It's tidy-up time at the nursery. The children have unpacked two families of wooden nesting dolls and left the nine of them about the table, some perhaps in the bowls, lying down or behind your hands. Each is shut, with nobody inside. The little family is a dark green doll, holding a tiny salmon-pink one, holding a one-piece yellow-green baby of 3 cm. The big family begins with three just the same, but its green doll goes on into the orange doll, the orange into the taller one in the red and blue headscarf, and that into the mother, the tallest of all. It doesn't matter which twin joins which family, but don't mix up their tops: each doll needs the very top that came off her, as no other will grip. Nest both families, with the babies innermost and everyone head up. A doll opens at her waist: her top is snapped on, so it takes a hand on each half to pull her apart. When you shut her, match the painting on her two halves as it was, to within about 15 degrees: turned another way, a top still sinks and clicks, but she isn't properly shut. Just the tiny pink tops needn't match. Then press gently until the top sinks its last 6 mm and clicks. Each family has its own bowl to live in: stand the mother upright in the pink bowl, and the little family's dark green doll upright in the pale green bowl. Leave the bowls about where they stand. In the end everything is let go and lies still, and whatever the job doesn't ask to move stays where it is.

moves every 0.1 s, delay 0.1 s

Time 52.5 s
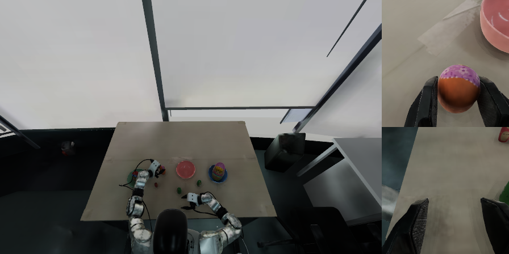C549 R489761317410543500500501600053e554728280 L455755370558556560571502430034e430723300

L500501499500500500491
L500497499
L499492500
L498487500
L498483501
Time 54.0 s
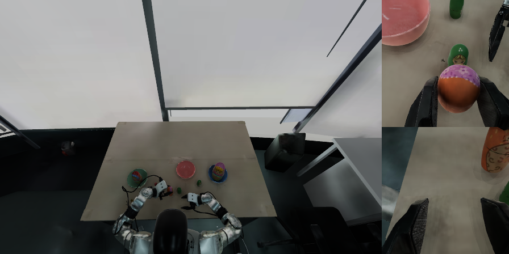C549 R489761317410543500500501600053e554728280 L472751329576556532538501407034e417730280

L518501461501511500490
L508505481500505500490
L501506495
L499504499
L499503499
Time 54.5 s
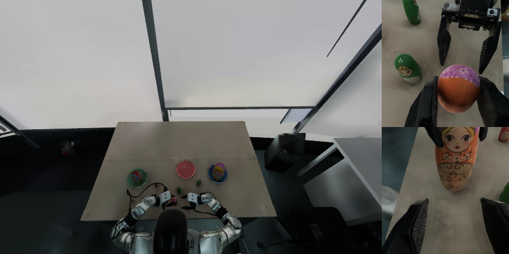C549 R489761317410543500500501600053e554728280 L478751317580556522526502403034e415731275

L499502499
L499502499
L499502499
L499502500
hold
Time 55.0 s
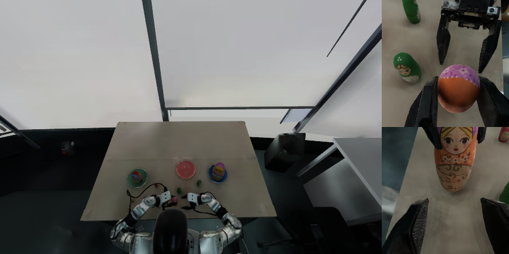C549 R489761317410543500500501600053e554728280 L478752316580556522526502403034e415731275

hold
L499503500
L499506500
L500506500
L500507500
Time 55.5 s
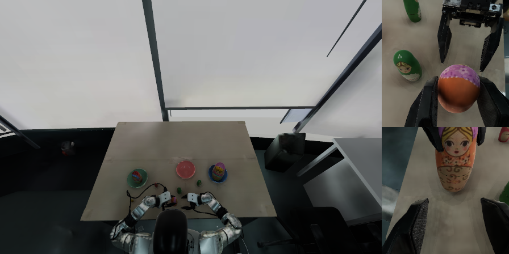C549 R489761317410543500500501600053e554728280 L478753316580556523526502404034e415731274

L500508500
L500507499
L501504499
L501502499
hold
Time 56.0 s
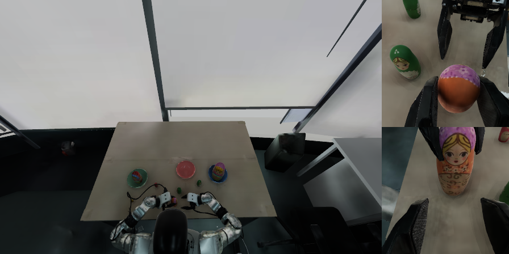C549 R489761317410543500500501600053e554728280 L478755317580556523526502404034e415732274

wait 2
R489504501
R478507502
R471512502
R471515501
R478514500
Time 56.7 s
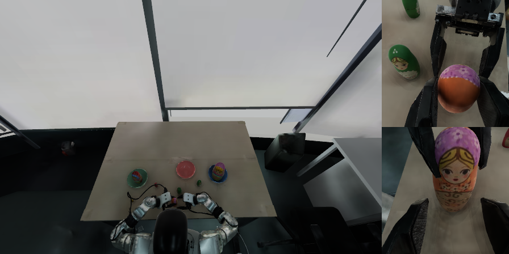C549 R482763317409541500500500600053e550731283 L478756316580556523526502404034e415732274

R484511500
R492506500
R496503500
hold
R498500501
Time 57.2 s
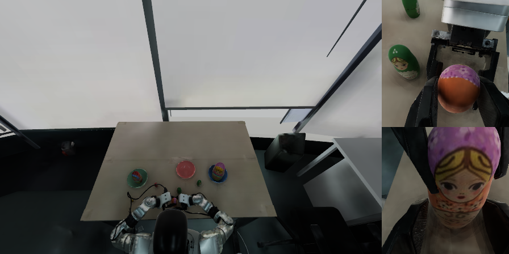C549 R477766317410543500500501600053e546734284 L478756316580556523526502404034e415732274

R498500500
R498500500
hold
hold
hold
R499500500500500501473
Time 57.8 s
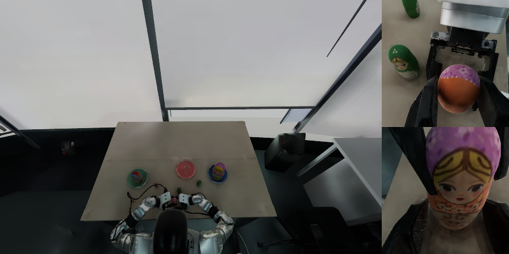C549 R477766317410543500500501600053e546734285 L478756316580556523526502404034e415732274

R499499500500500501473
R500499500500500501485
R500499500500500500490
R500499500501500500491
R500499500501500500491
R500502500500500499490 L500497500
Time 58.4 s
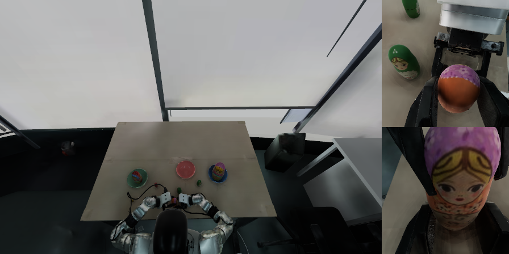C549 R476767318410543500500501600036e546734285 L478756316580556523526502404034e415732274

R500506499 L500495500501500499490
R500508499499500498490 L500490500503500498490
R501509499498500497490 L500485500504500497490
R502509499498500496490 L501482500503500497490
R502509499498500496490 L501483500
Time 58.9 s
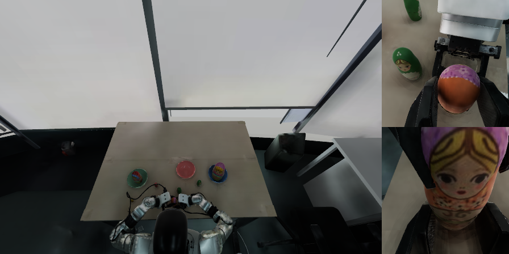C549 R476767318409542500499500600036e545734285 L478753316581554524526504404034e415731273

R503509499498501497490 L499486501499500501490
R503509499498501497490 L499488500498500502490
R504506499498501498490 L499490500497499502490
R504504499 L498492499497499502490
R504501499499501499490 L498494499
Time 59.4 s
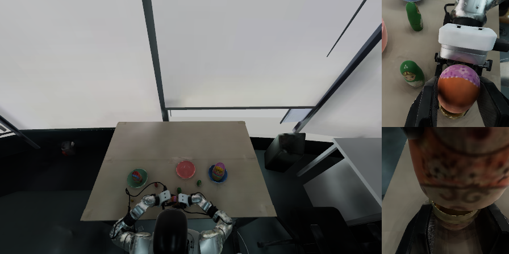C549 R475767318409542499499499600036e545734285 L479748317581554523526503403034e415730276

R503498499499501500490 L498495499
R503499499 L499497500
R502499500 L499498501
R502499501
hold
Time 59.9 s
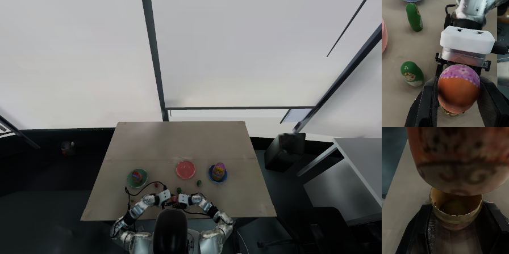C549 R476767317410543500500500600036e546734285 L478746316580555523526502403034e415729278

hold
hold
hold
hold
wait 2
R499499500500500501519
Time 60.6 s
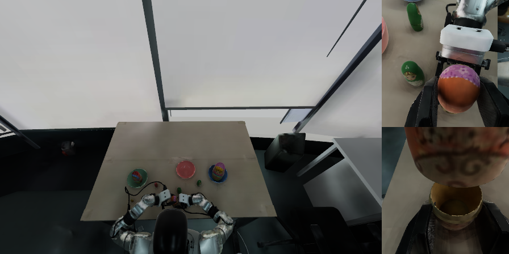C549 R477767318410543500500500600036e546734285 L478746316580555523526502404034e415729278

R499500499500500501519
R499499500500500501512
hold
hold
hold
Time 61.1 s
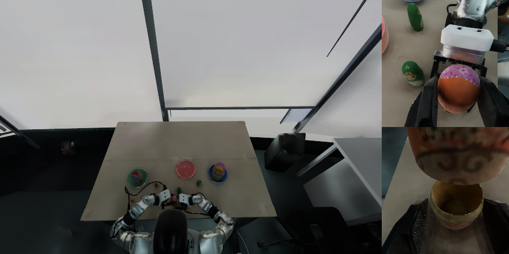C549 R477767318410543500501501600053e546733284 L478746316580555523526502404034e414729277

R505497500 L488498502
R510495500 L477497504
R518491500 L463495506
R524488499 L457492508
R534482506501506501500 L463492509
R541477512501514503500 L473492508
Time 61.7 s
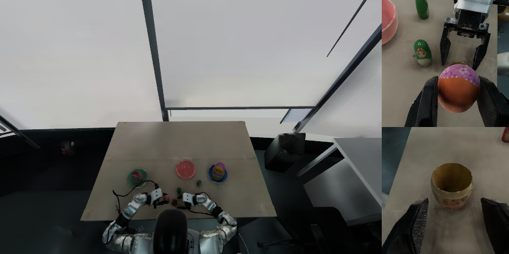C549 R484764318410543502502500600053e550731283 L466744318580556522526500404034e410724272

R528476528501517503500 L485496505
R511476542501517504500 L492499503
R501483540500513502496 L497500502
R501492530499510501500 L498501501
R502498516499505500500 L498501501
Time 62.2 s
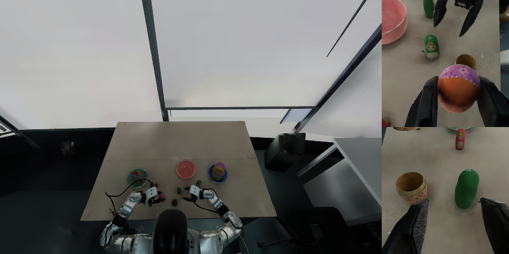C549 R492755330410539521522500597051e555727282 L461743319581555523526502403034e409722270

R502500508 L498501501
R503501503 L498501501
hold
hold
hold
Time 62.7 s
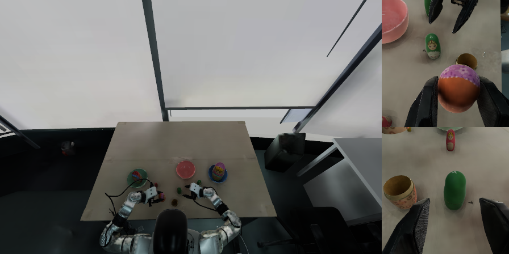C549 R493755333411539523525500597050e554727283 L460743319580555523527502404034e409722270

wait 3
R492503503
R483506507
R478510507
R478515506
R483513504
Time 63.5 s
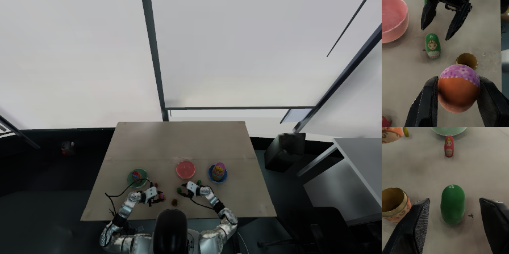C549 R487756335410538523526501597050e550729286 L460743319580555523527502404034e409722270

R488511503
R495507501
R498505499
R500503499
R499502499
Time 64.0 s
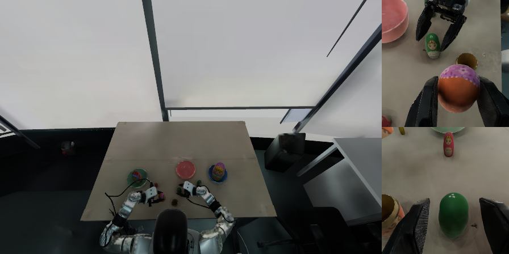C549 R483758337411539524526501597050e546731288 L460743319580555523527502404034e409722270

R499502499
R499502498
R499501499
hold
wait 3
R500500500500500500465
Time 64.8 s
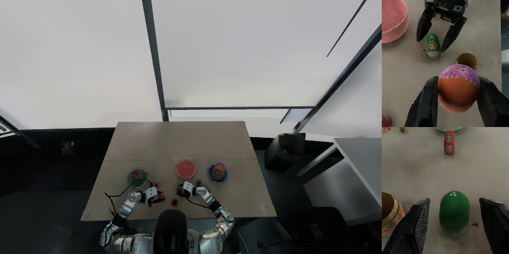C549 R483759336411540523526501597050e546731288 L460743319580555523527502404034e409722270

R500500499500500500465
R500500499500500500479
R500500500500500500488
R501501500500501500489
R501501500500501500489
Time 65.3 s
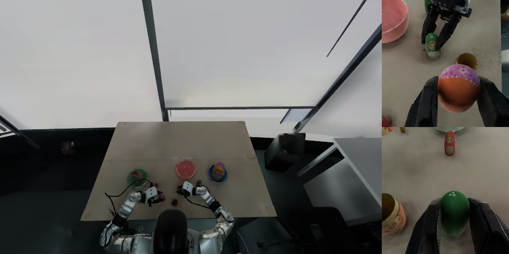C549 R482759336411539523526500597026e546730288 L460743319580555523527502404034e409722270

R500496500
R500491500
R501487500
R501482502
R499477499
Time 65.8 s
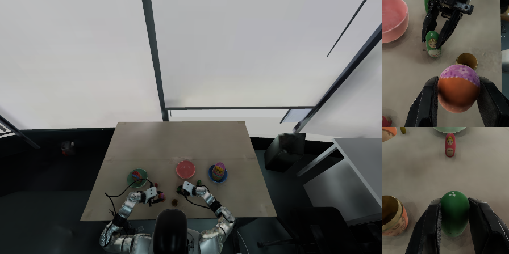C549 R482757336412540524526500597026e547729288 L460743319580555523527502404034e409722270

R498473496
R493468479
R488464464
R485480452
R484498449
